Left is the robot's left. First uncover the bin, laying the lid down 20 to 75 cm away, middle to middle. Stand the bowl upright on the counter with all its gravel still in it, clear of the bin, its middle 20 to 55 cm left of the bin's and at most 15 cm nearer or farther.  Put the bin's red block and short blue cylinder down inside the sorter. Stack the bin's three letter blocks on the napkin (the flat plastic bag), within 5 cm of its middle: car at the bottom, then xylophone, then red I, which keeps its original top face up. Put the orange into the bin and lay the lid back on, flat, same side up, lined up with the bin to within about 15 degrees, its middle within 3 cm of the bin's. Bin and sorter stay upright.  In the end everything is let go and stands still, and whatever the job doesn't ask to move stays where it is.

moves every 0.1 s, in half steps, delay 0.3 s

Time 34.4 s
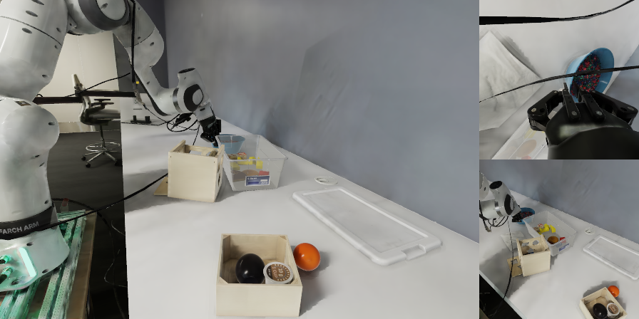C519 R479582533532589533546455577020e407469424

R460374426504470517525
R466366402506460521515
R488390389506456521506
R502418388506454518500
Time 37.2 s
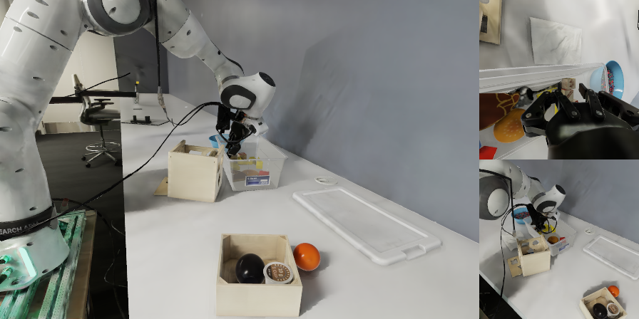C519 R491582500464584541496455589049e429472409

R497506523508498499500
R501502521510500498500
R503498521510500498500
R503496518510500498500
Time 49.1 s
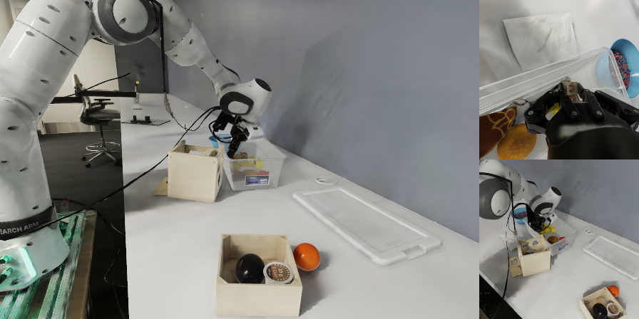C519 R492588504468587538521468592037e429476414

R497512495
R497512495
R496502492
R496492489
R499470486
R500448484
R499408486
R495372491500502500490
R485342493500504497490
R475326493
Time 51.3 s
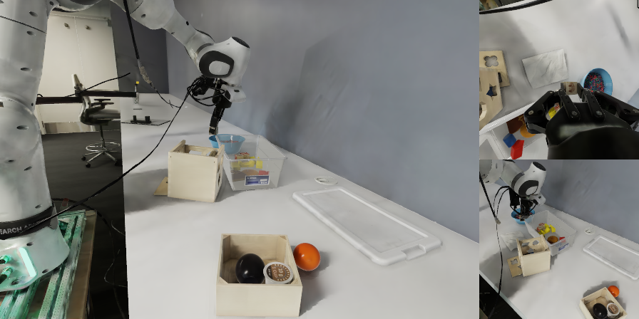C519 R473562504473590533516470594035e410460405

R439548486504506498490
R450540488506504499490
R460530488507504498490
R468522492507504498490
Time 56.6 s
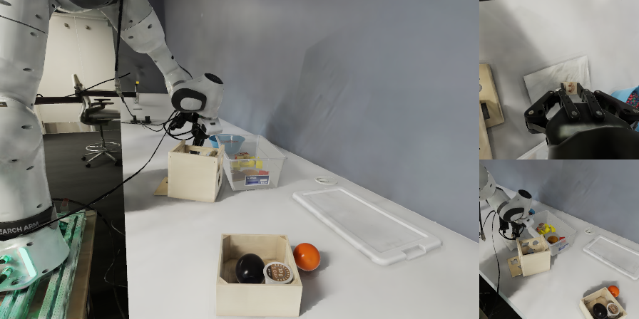C519 R457589501475591533516471594035e409461408

R503504505
R504488498
R506472492
R509446486500498497500
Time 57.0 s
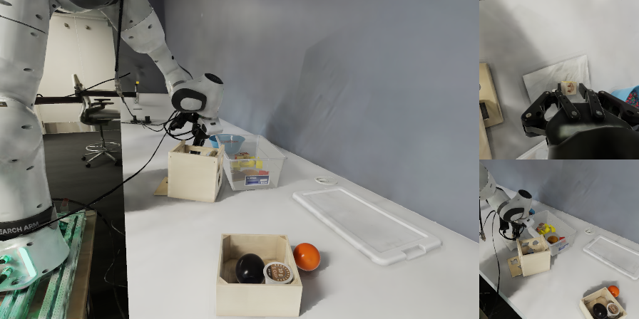C519 R458589501476591533517470594047e409461408

R511422483499496494500
R526390475496490486500
R538368469491486477500
R563366464490484468500
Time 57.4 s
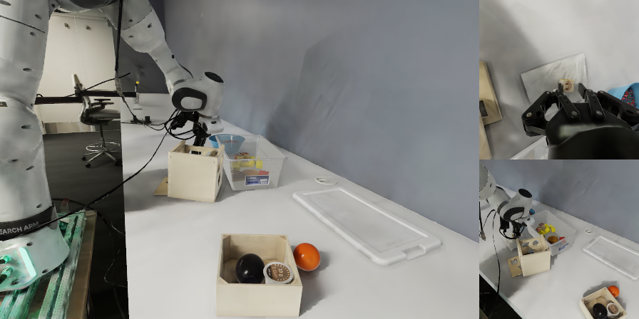C519 R460586502478591534517469594046e409460407

R580374459486482463500
R585404459488482464500
R586432462485484467500
R579456467487486471500
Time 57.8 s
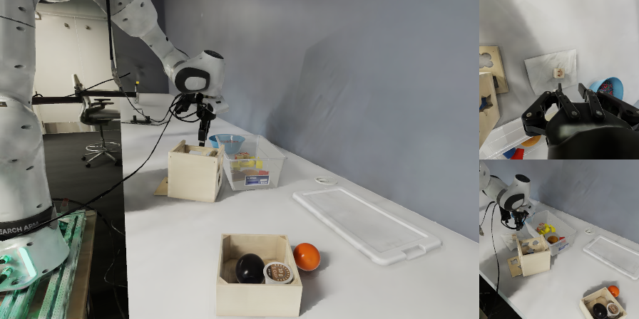C519 R468570501487594532504468595046e404457402

R579492477486484473500
R581518486489484473500
R583536496490484471500
R571556504490484474500
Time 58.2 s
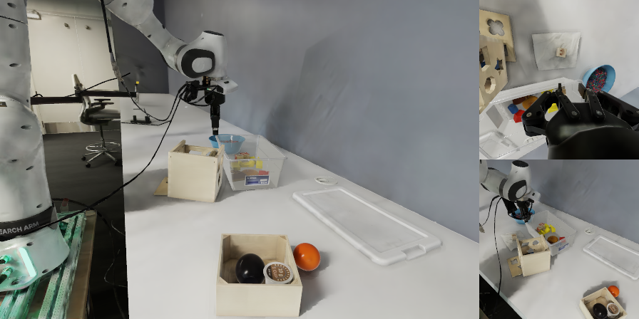C519 R480559497502596528491472596046e402455399

R558564509492486478500
R545560511492488481500
R536550509493490484500
R529536508494492485500
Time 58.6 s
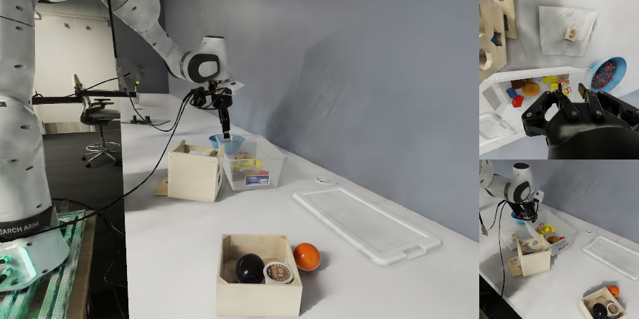C519 R490563496512596525481477596046e406457402

R523522506496494489500
R518516507496496489500
R515512504496496492500
R513514506496496492500
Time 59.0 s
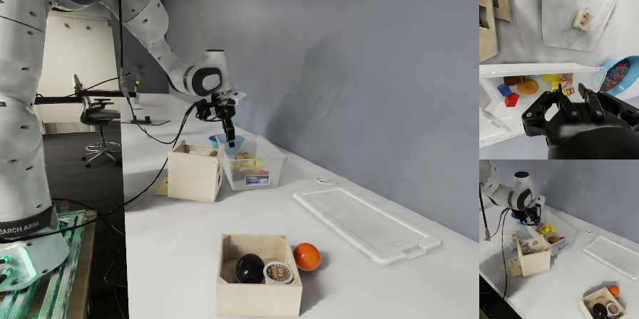C519 R495572498517595524476480595046e410460406

R512514505496498492500
R513516503496496492500
R512514505496498492500
R510508503497498495500
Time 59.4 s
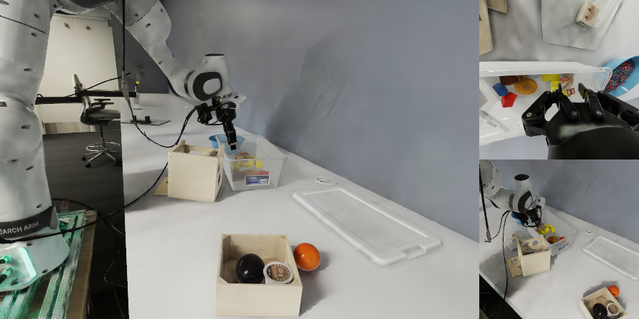C519 R496575499519595524474481595046e411461407

R509504502497500495500
R507498501
R507496501
R506496499
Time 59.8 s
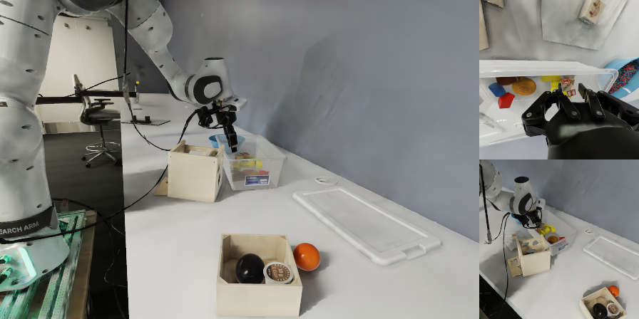C519 R497577499520595524473481594046e412462409

R506496499
R504498498
R503498500
hold
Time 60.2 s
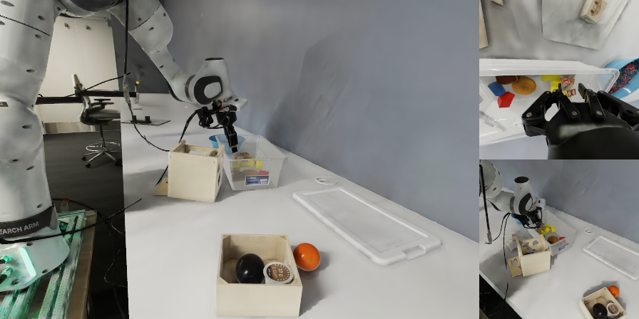C519 R497577499521595524472482594046e412462409

hold
hold
hold
R506506499496500502500
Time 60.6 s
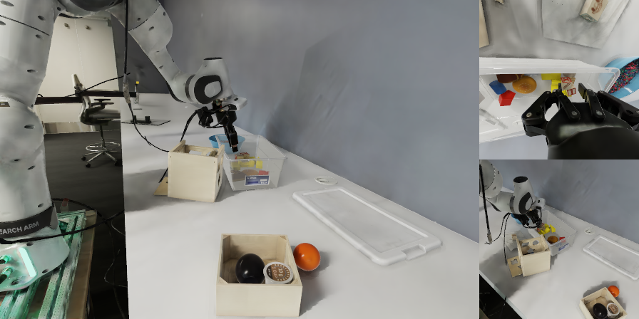C519 R498577499522595523472483595046e412462409

R510510500495500503500
R513514503492500504500
R514516501491502505500
R514516501489502507500
R513514503489502507500
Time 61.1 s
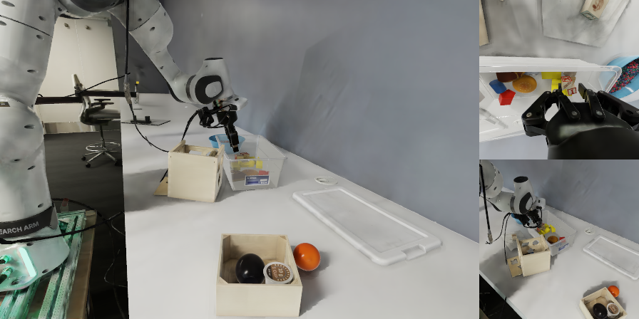C519 R499577499523595522473484595046e413463410

R512512502491502505500
R506508502492500504500
R500506500495500503500
R497502497
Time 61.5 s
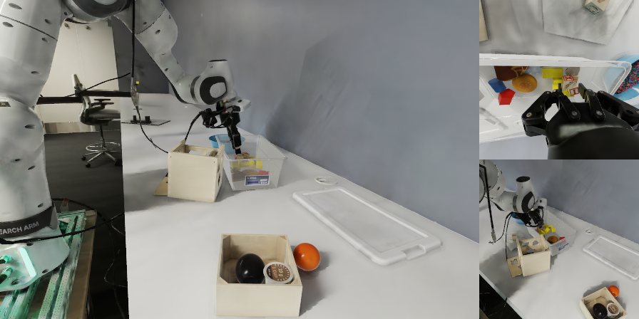C519 R501579500521596519474487596046e415465412

R495500496
R497500495
R495500496
R497500497
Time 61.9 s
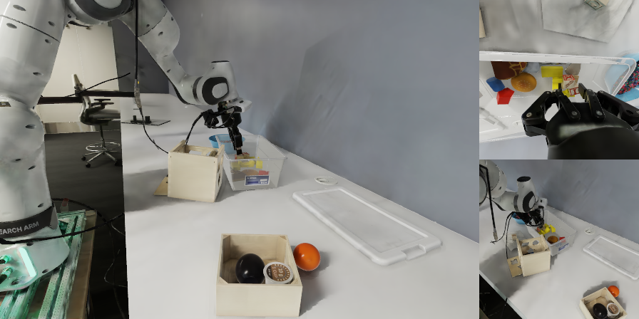C519 R502580500521596518474488596046e415466413

hold
hold
hold
hold
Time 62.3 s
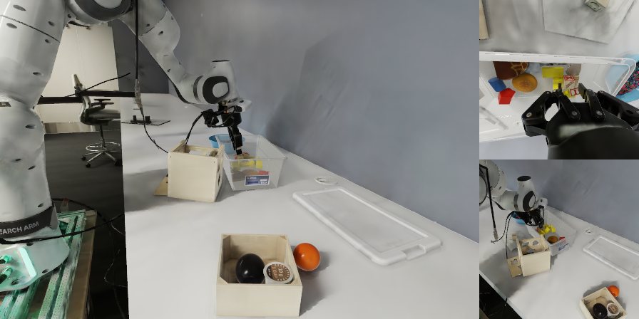C519 R502580500520597516474489596046e415466413

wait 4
R499510502
R497520503
R501532506
R505538507
R508536509
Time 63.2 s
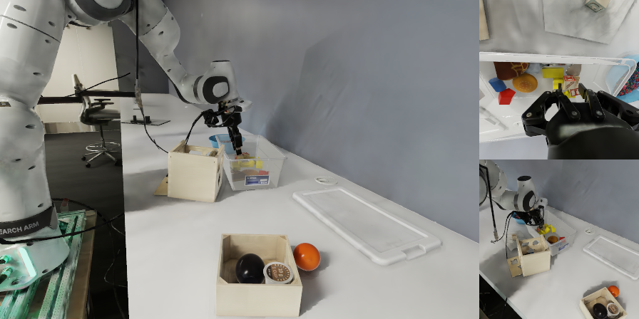C519 R502581500520597516474490596046e416466413

R512530510
R512520510
R511514509
R509506508
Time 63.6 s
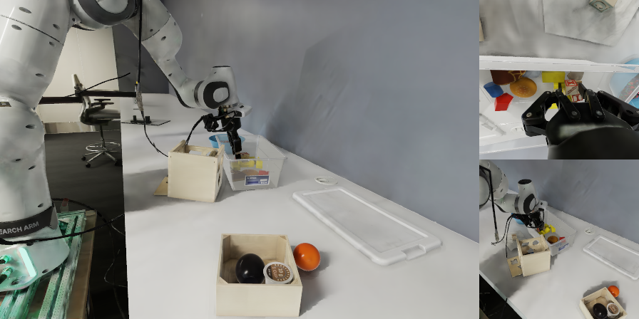C519 R501586500519597515474491596046e417468415

R508506506
R506506505504500498470
R506506505504500498470
R505508504504500498460
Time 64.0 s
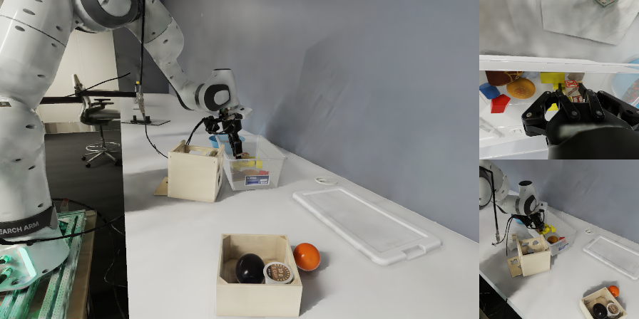C519 R502587500519597515474491596046e418469416

R505510504503500500469
R504510501503500500471
R503510500501500498471
R497502495500500500471
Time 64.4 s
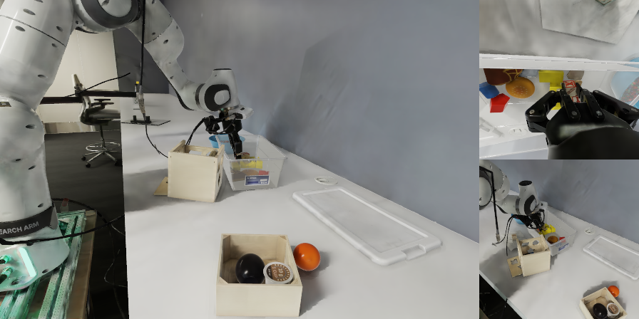C519 R502587501519597515474490596030e418469416

R489494488
R487468487
R487444487
R483398486499506502490
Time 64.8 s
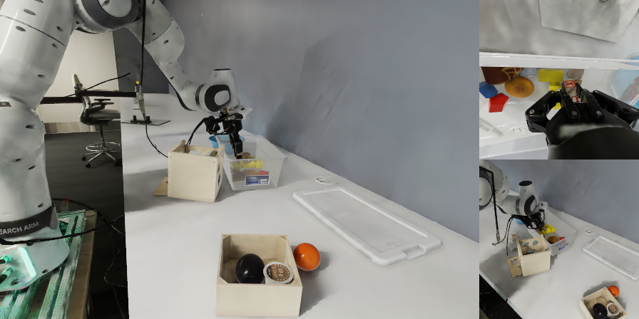C519 R503587501520597516474490596030e418469416

R479358485497512500490
R457336486496520502490
R437330485493524502490
R415366484490526502490
R403404483489526501490
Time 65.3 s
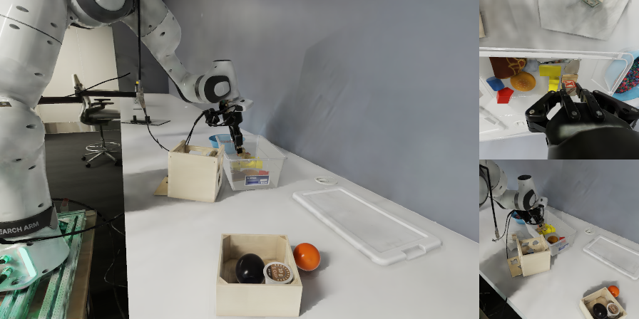C519 R503577502520597516477489597030e415466413

R399436482490526500490
R425466478493518499490
R423486473492518501490
R418496471492520501490
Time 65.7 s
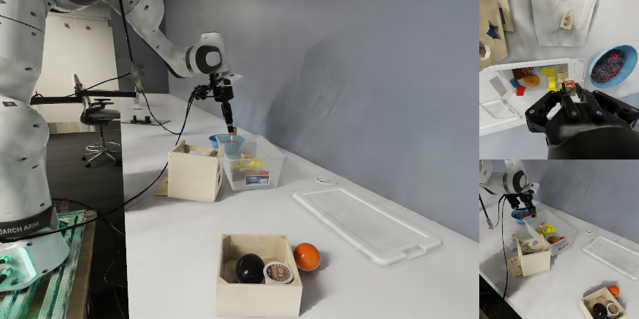C519 R490556503521597510491492599030e406459408

R405500471492522501490
R419496475493516499490
R417504476493516499490
R415512474493518499490
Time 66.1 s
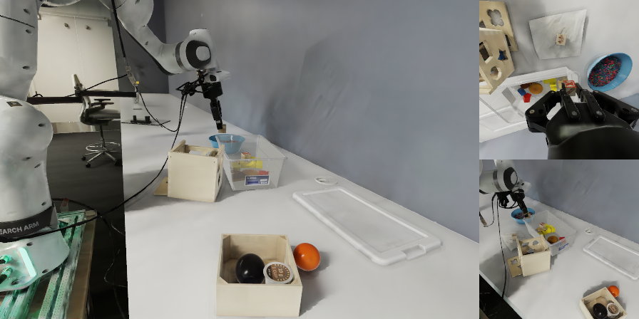C519 R482557504522597506499494600030e402458406

R406522472493520499490
R426514473493514499490
R438524475493512499490
R453528475494512498490
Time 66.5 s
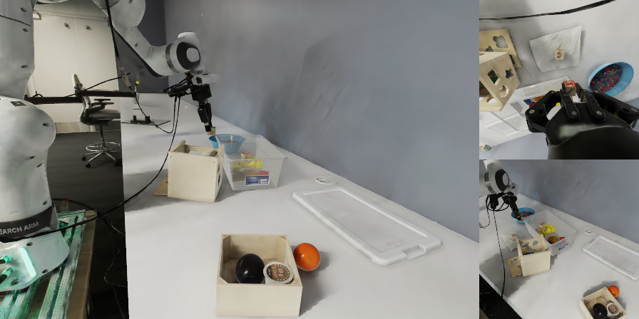C519 R471560504521598502508496600030e399457406

R462532474494512498490
R465534479496510499490
R470530486497508497490
R476522491
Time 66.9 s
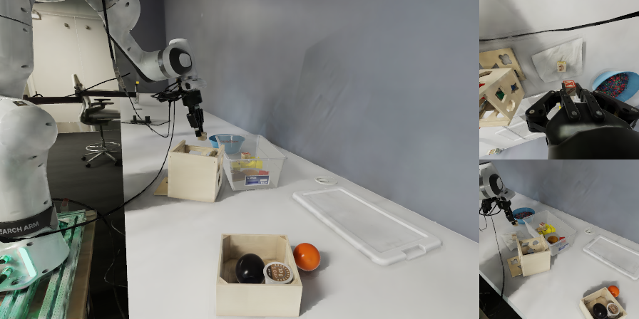C519 R462565503521598498515498599030e398456406

R484518492
R488514493
R491514492500502497490
R492514494
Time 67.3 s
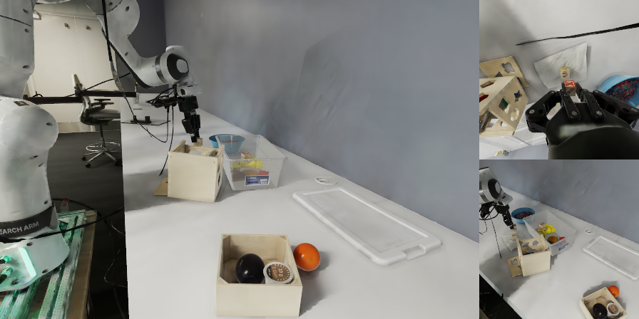C519 R459571502521598496519500598030e398457407

R492514494
R491512495500502497490
R492506494
R494500495
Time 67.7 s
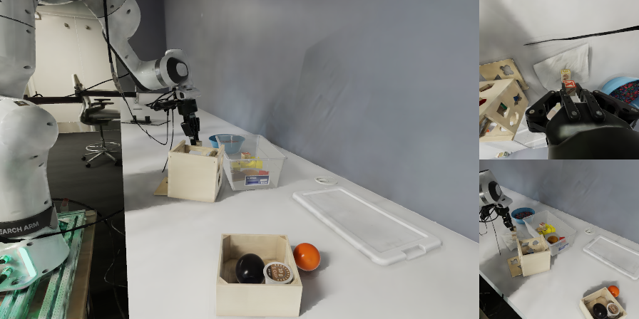C519 R458574502521598495520501598030e398457408

R494496495
R494494495
R494494495
R494494495
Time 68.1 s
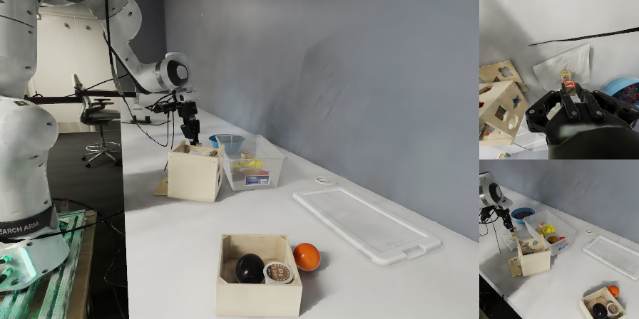C519 R458576501521598495521501598030e399458409

R492494494
R492494494
R495494493
R498492493
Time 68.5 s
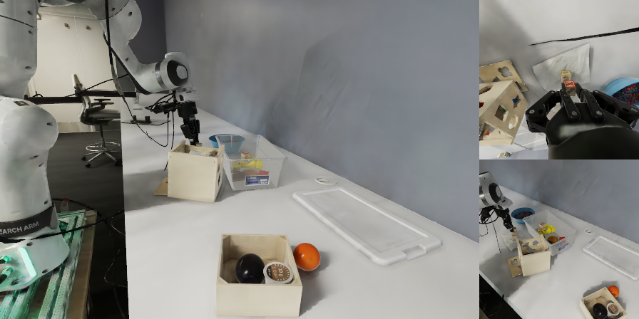C519 R458576502521598495521501598030e399458409

R499494494
R501496496
hold
hold
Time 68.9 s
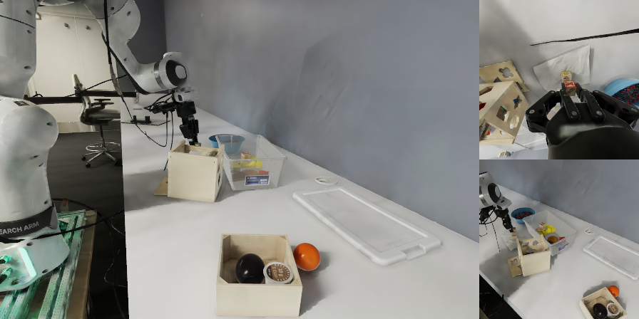C519 R457575501522597495521501598030e398457408

hold
hold
hold
hold
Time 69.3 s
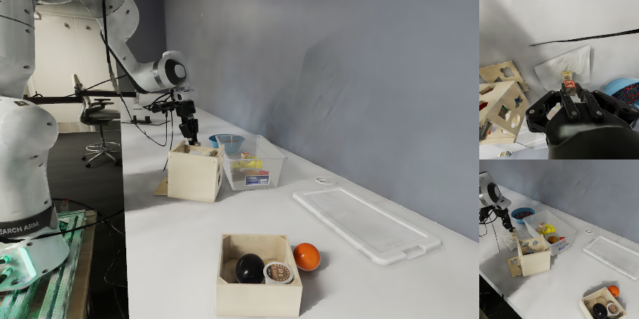C519 R457575501522597495521500598030e398457408

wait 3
R497506503502496501490
R497512503502492501490
R496518502502490501490
R494522501500488500490
R496522499500488500490
R497524500500490500490
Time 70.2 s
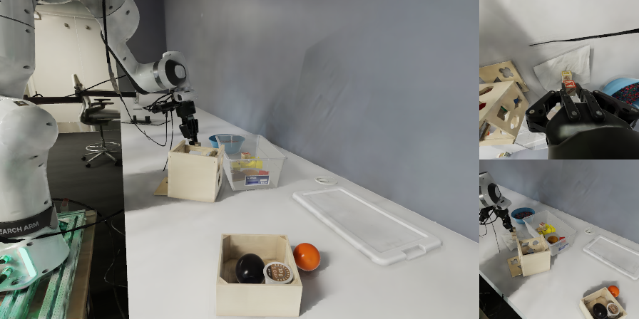C519 R457575501522597496520499598030e398457408

R500524500500492500490
R502520501
R503514503
R503510503
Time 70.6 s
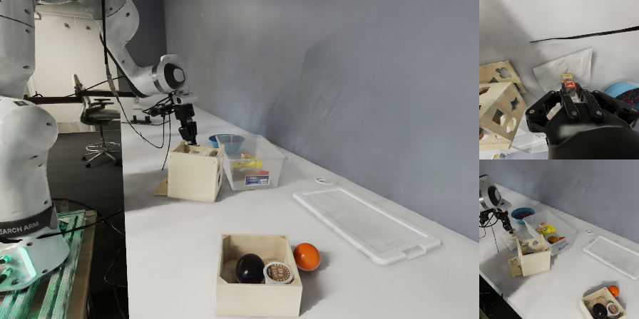C519 R456578501523597498516499599030e398457408

R503506503
R503504503
R503504503
R503504503
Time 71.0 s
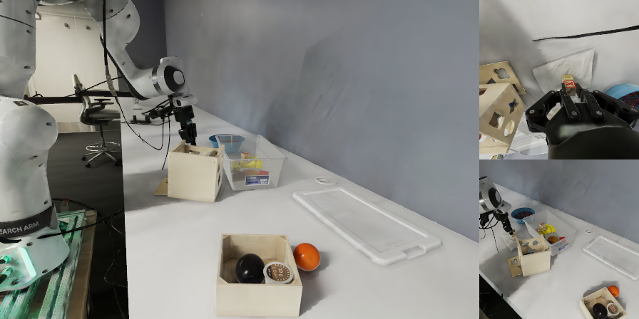C519 R456579501523597498515499599030e398457408

R503504503
R503502503
hold
hold
R502498504
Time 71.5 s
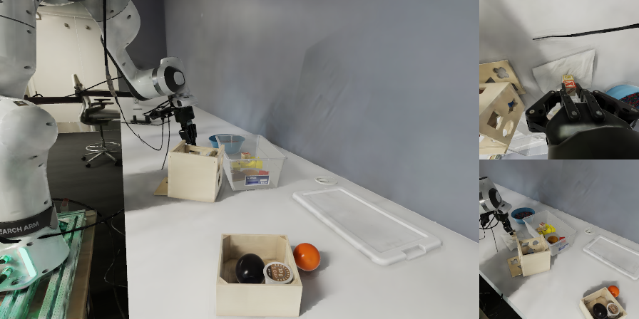C519 R456580501523597498514499599030e399458408

hold
hold
hold
hold
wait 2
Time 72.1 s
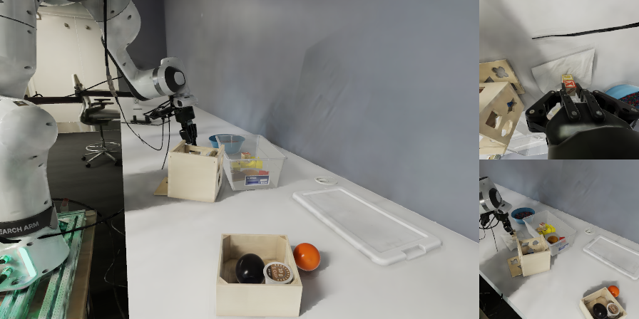C519 R457580501523597498514499599030e399458409

R498502499
R498504499
R498504499
R498504499
R498502499500502500514
R498502499500502500507
R500500500500502500516
R500500500500502500508
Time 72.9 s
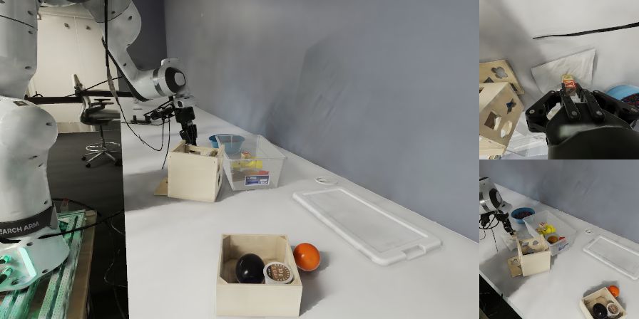C519 R457581501523597498514499599030e399458409

R496482499500502500508
R490464500
R493438499499490502505
R495414496496478502505
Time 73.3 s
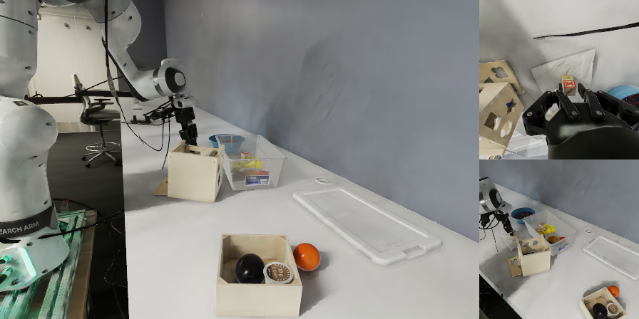C519 R457581501523597498514499599044e399458409

R507410495495464503500
R519414495492454504500
R532432493492448504500
R542450493491446505500
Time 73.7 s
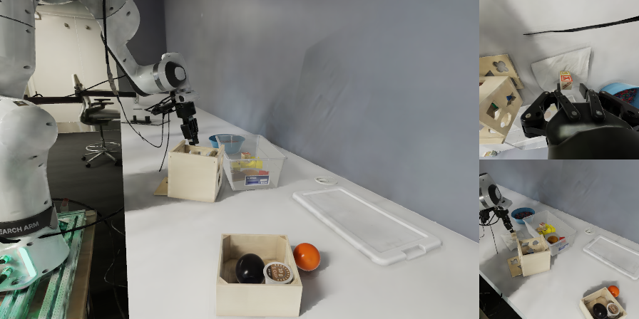C519 R458574503523597499508499600051e398457407

R546466494491446505500
R548474495491446505500
R547482500489446504500
R546486504489444504500
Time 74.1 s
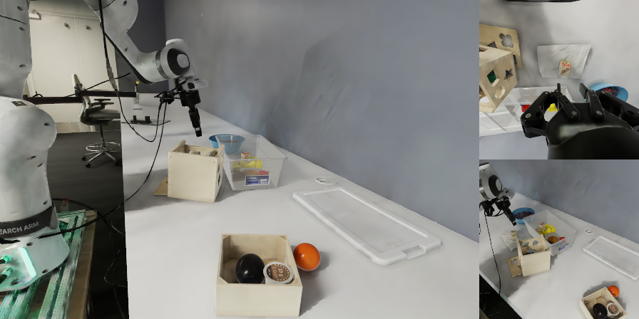C519 R464564503523597502483502598051e397456404

R546492507489444504500
R546494507491444505500
R546496507491444505500
R546496507491444505500
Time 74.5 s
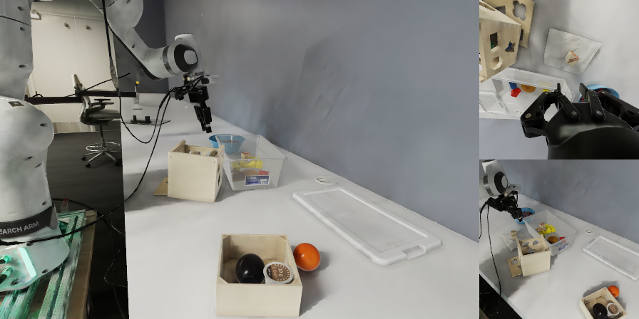C519 R471561503522598504456506590051e399456404

R546496507491444505500
R545498508491444505500
R545498511491444505500
R545500511491444505500
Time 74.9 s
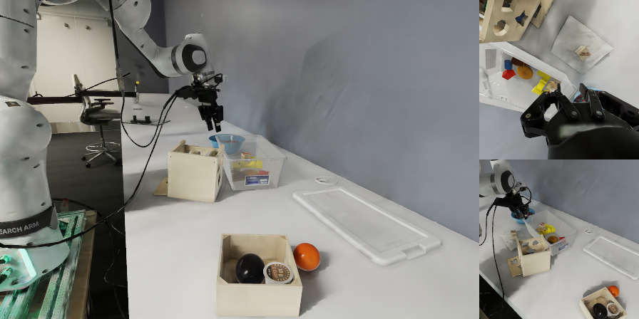C519 R479560503519598506433509574051e403458406

R544500513491444505500
R545502514491444505500
R545504514492444506500
R547506515492444506500
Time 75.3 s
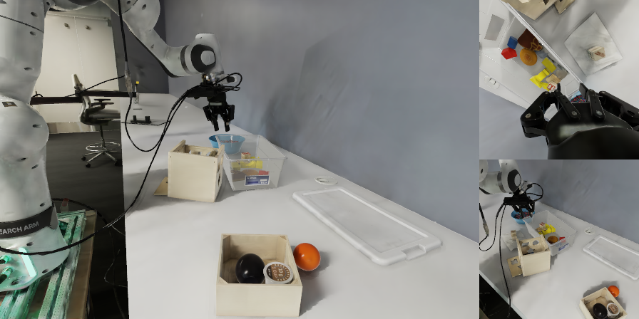C519 R487560504517598506415511552051e407460409

R547508515493444505500
R549510517493444505500
R549516517493444505500
R549520517492444506500
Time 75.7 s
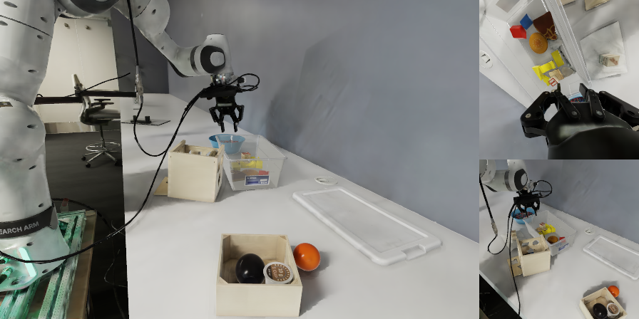C519 R494561504514599506404512525051e411463411

R547528518492446506500
R547534518495446506500
R534526518496460505500
R526530516498466506500
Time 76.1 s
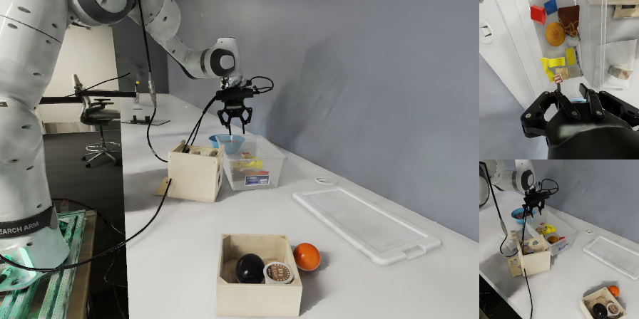C519 R501563505512599505401512497051e417467414

R516528516498470506500
R511526515497472503500
R511522512497476503500
R510516510497480503500
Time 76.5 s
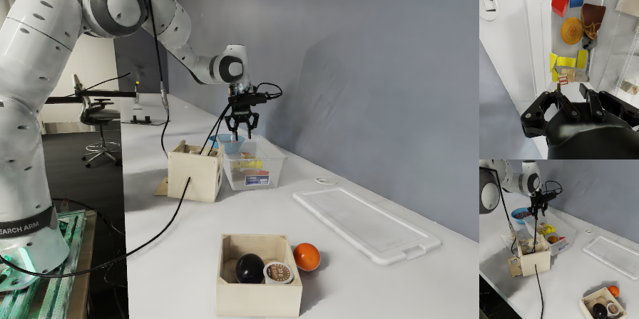C519 R507569506509599505403510477051e422473417

R509512508499484502500
R508510506499486502500
R506512505499488502500
R505512507499488502500
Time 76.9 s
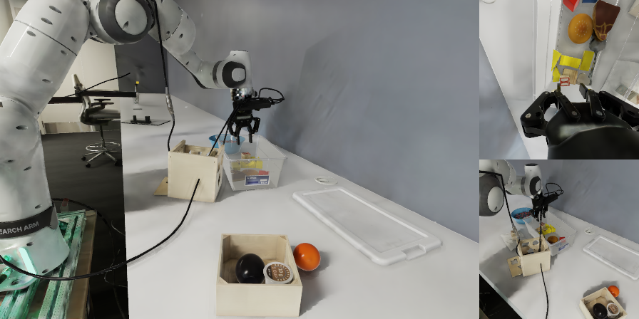C519 R508573507508600504406509466051e425476419

R503510505499488502500
R503504505500492500500
R505500504
R505496504
